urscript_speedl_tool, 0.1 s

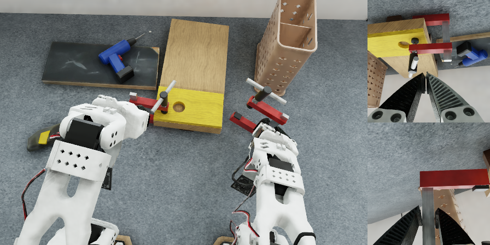R 171 485 217, 22 69 69, -88 -15 44, 12. L -66 405 207, 16 80 57, -97 1 25, 0. Camera 560, 5 91 42, 100 -5 0

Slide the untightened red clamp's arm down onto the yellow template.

speedl(in_tool([0.037, 0.017, 0.017, -0.09, -0.09, -1.21]), a=5) # right
rq_move(255) # right
speedl(in_tool([0.000, 0.000, 0.000, 0.00, 0.00, 0.00]), a=5) # left
rq_move(255) # left
